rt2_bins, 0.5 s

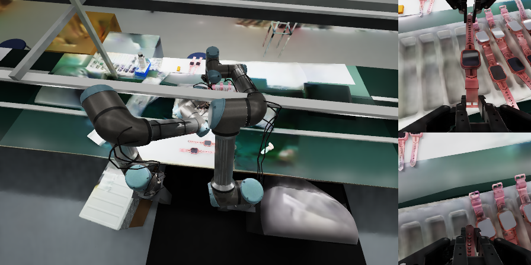R 731 -28 134, 15 -2 -99, -17 -99 0, 17. L 524 9 131, 40 -7 -92, -17 -99 0, 24. Camera -159 -21 1058, 47 3 -88, 10 -99 2

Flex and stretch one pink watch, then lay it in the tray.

0 144 136 120 128 129 152 255 143 116 120 128 128 152 255
